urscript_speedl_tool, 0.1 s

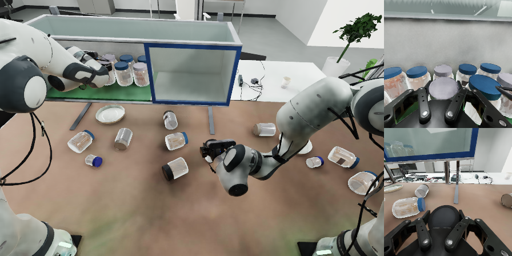R 126 719 609, -14 38 92, 99 0 15, 80. L -469 470 949, 12 24 96, 99 0 -12, 72. Camera 822, 2 71 71, 100 -3 0

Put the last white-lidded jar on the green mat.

speedl(in_tool([0.004, 0.001, 0.001, -0.04, 0.00, -0.03]), a=5) # right
rq_move(0) # right
speedl(in_tool([0.000, 0.000, 0.000, 0.00, 0.00, 0.00]), a=5) # left
rq_move(0) # left
